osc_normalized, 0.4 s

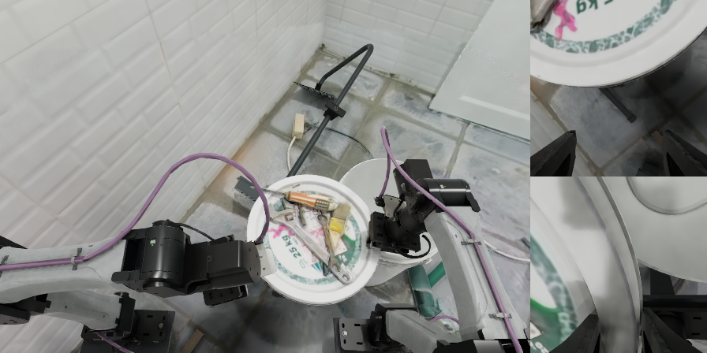R 166 -273 390, 2 18 -98, -13 -97 -19, 25. L 78 34 459, 33 -31 -89, -93 -30 -24, 57. Camera -108 -19 1077, 55 1 -84, 4 -100 2

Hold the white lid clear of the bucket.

[-0.109, 0.269, -0.017, -0.024, 0.016, 0.121, 1.00, -0.208, -0.219, -0.076, 0.152, 0.098, -0.299, -0.09]
